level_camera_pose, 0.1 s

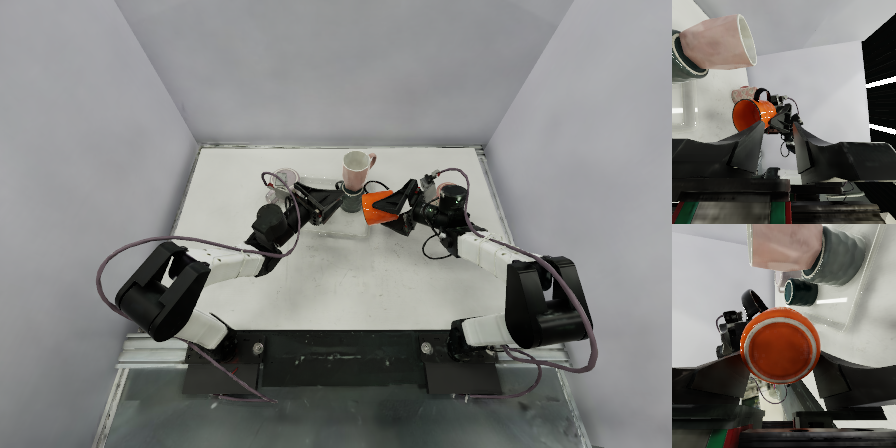R 126 680 442, -79 29 54, 35 94 2, 83. L 0 609 445, 67 -7 74, 5 -99 -15, 44. Camera 858, 0 86 51, 100 0 0
R532670361421529554535594502083 L500652361567493574505401485044

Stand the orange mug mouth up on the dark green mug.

R527667360416517551521598502064 L499656360567493574502401489046
